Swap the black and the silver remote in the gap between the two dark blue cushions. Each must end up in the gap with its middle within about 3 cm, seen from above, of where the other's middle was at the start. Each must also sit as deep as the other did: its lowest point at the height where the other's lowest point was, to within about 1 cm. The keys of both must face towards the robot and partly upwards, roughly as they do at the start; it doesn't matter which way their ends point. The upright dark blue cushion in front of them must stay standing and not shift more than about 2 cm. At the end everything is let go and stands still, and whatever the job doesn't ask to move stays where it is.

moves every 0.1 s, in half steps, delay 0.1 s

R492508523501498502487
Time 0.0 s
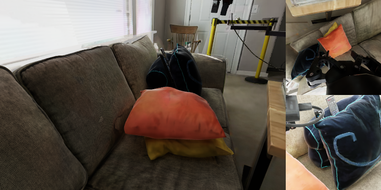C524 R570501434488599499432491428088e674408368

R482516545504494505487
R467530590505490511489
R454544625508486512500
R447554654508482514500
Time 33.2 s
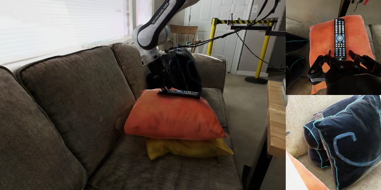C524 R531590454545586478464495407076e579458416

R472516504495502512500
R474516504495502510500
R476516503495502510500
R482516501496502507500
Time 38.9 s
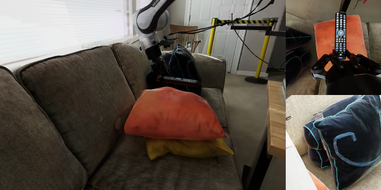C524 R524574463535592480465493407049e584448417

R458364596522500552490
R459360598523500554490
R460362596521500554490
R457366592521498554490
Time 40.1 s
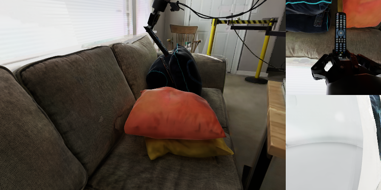C524 R508519516461591514471502404049e608426423

R549486669509500531490
R547496674509500531490
R543500677509500531490
R530512660506500527490
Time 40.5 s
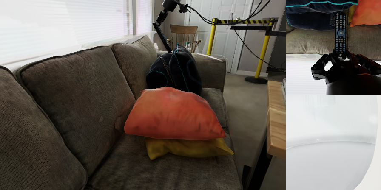C524 R520516539451585517471503404049e613429433

R517520645505500524490
R498540616501500516490
R480556594500500513490
R471568578498500509490
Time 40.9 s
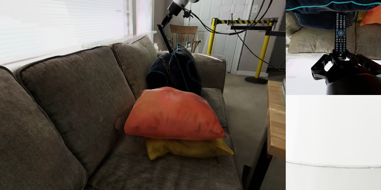C524 R527521558445581520471504404049e616439443

R472576571498500507490
R482572558
R497568545499500504490
R509562531
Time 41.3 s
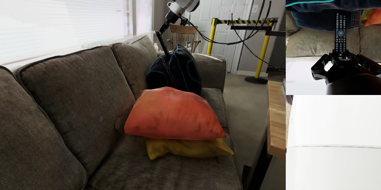C524 R525533565445581519471503404049e613451450

R515556521499500502490
R517552516
R519550513
R518552511501504504490
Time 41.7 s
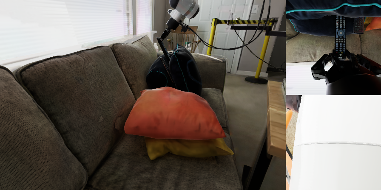C524 R528543565446582517473502404049e613457452

R520554511501504504490
R521554508
R521552506
R517542509501506504490
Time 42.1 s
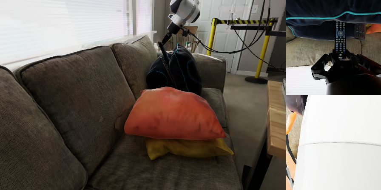C524 R530550565447583516473502404049e614459453

R511534509501506504490
R505520511501506504490
R503514510501506504490
R503510511502506506490
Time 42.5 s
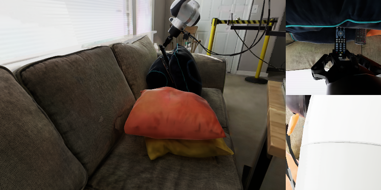C524 R532554565448584516473502404049e614461454

R502508512502506506490
R502506512502506506490
R502506512502506506490
R501504510502504506490
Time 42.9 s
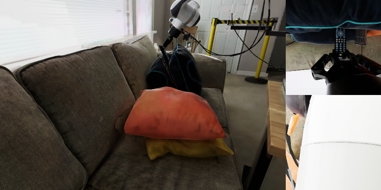C524 R532555565448584516473502404049e614461454

R500502508
R500500506
R499500502
hold
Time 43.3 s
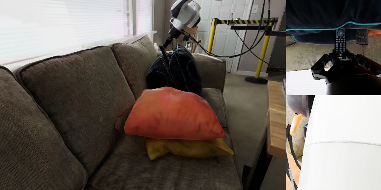C524 R532555566446582518471501404049e615462455

hold
hold
hold
R501498502500500500540
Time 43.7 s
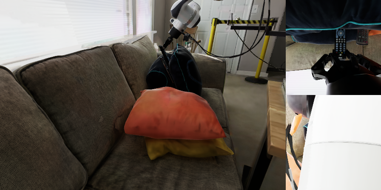C524 R532556566446582518471502404049e615462455

R501496502500500500540
R501494502500500500540
R499494498498500499531
R502468493498500499522
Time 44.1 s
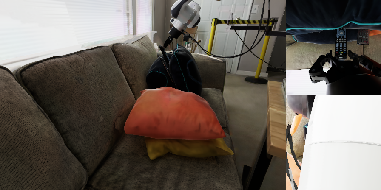C524 R532555566446582519471503404072e615461455

R505440488498500499512
R511400480
R518372469
R523380459493500496500
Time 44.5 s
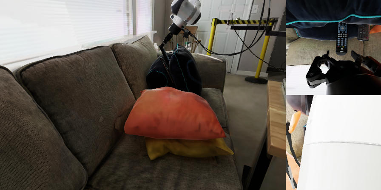C524 R531547568445581521471505404088e615458454

R529398451488500495500
R530442453488500493500
R529478458487500491500
R526502463487502491500
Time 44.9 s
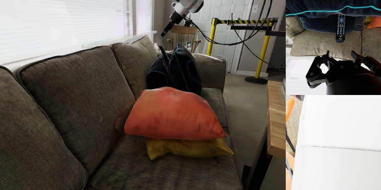C524 R532531567443579522471507404088e617448450

R523512466487502491500
R520510471488502493500
R517504474488500493500
R514498479490500495500
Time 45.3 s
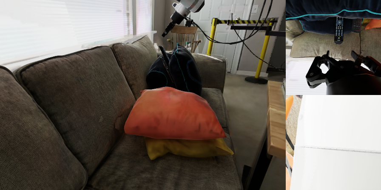C524 R533532565445581521471504404088e618446449

R510496484494500495500
R505496490
R500500494
R498504499
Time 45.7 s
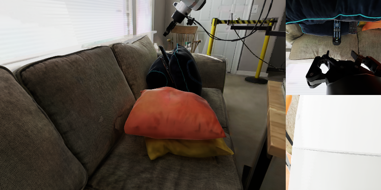C524 R535531562446582518471502404088e618444448

R496504501
R497504505
R497502505
R497502505
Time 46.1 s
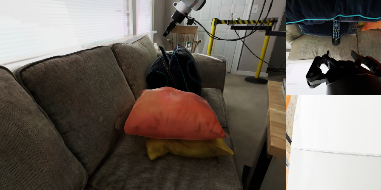C524 R535532562447583518471502404088e618444448

R497502505
R497502505
R497502505
R497502505
R497502505
R497500505
R497500505
R497500505
R497500505
R497500505
R497500505
R499500504
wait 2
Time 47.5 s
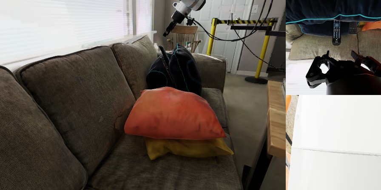C524 R535532562446583518471502404088e618444448

done
